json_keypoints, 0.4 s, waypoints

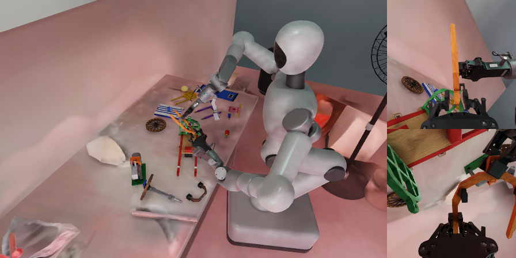R 514 -12 218, 66 31 -68, 0 91 41, 9. L 451 68 180, 65 -69 31, -66 -31 68, 26. Camera 349 975 1016, 8 -74 -66, -99 -11 0
{"right": {"points": [434.3, -48.6, 299.9, 513.8, -24.8, 212.0, 513.9, 1.5, 224.0]}, "left": {"points": [373.2, 151.4, 143.0, 436.3, 60.9, 195.3, 466.3, 75.2, 164.1]}}

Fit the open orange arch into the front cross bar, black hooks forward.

{"right": {"points": [435.0, -48.5, 300.7, 513.9, -21.0, 214.1, 514.1, -2.8, 222.3]}, "left": {"points": [374.8, 150.4, 143.6, 445.8, 63.4, 187.0, 459.0, 69.7, 173.4]}}
